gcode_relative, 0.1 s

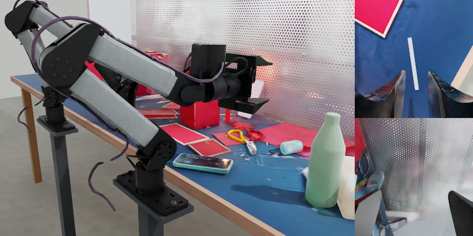R 317 -356 229, 99 14 -3, 3 0 100, 86. L 184 88 70, 34 -58 -74, -91 -41 -9, 29. Camera -371 -888 399, 58 75 -30, 79 -61 0

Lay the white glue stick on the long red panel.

T1 G91 G1 X0.0 Y0.0 Z0.0 A0.0 B0.0 C0.0 S86.7
T2 G91 G1 X0.4 Y-0.5 Z-3.0 A-0.2 B1.5 C1.4 S29.6
